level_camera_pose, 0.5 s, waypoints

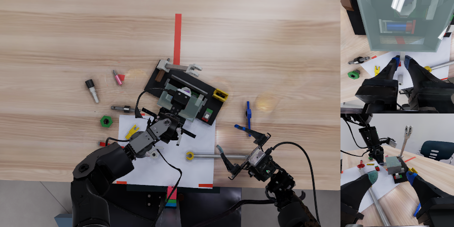R 163 1101 12, -74 4 67, 67 1 74, 69. L 3 1164 60, 7 99 14, 89 0 -46, 10. Camera 1209, 0 100 7, 100 0 0
R541775253426504567567501574069 L501791265507599514589500454010

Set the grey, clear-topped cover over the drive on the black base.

R541775253426504567567501574070 L501791266507599514588500453000
